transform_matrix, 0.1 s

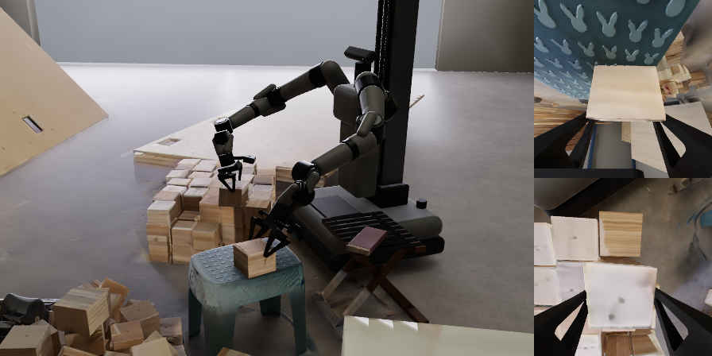R 447 -126 297, -23 18 -96, 49 87 5, 88. L 557 507 359, 62 13 -78, -21 98 -1, 81. Camera 972 1779 1050, -31 -89 -34, -95 33 0
right matrix: -0.841 0.492 -0.227 0.447 0.458 0.869 0.185 -0.126 0.288 0.051 -0.956 0.297; gripper: 0.088
left matrix: -0.758 -0.213 0.617 0.557 -0.169 0.977 0.131 0.507 -0.631 -0.005 -0.776 0.359; gripper: 0.081

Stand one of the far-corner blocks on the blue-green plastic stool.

right matrix: -0.842 0.489 -0.229 0.447 0.458 0.871 0.175 -0.127 0.285 0.042 -0.958 0.295; gripper: 0.048
left matrix: -0.756 -0.213 0.619 0.557 -0.169 0.977 0.131 0.507 -0.632 -0.005 -0.775 0.359; gripper: 0.040
